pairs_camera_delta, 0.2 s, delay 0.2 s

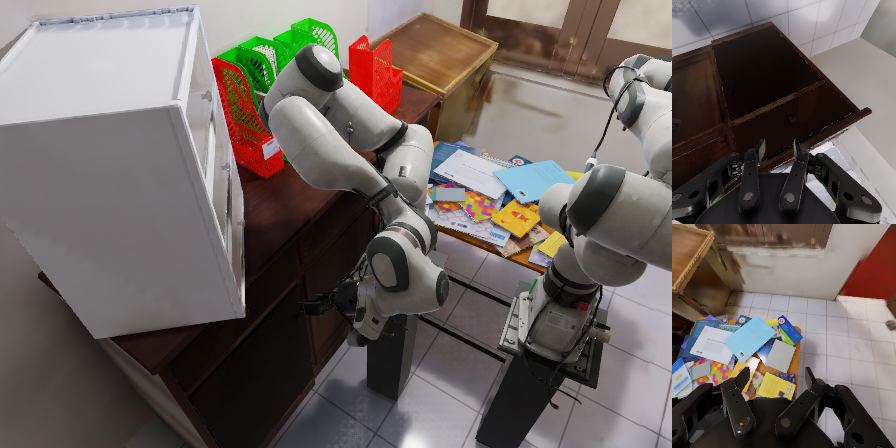R 775 -229 1126, 24 33 91, 88 33 -35, 89. L -65 187 1065, -77 19 61, -59 18 -79, 51. Camera 1047, -4 -71 -70

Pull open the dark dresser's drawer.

L: position x=-44 y=+25 z=+1 rotation rx=+3.7 ry=-3.2 rz=+1.1 grip=-1
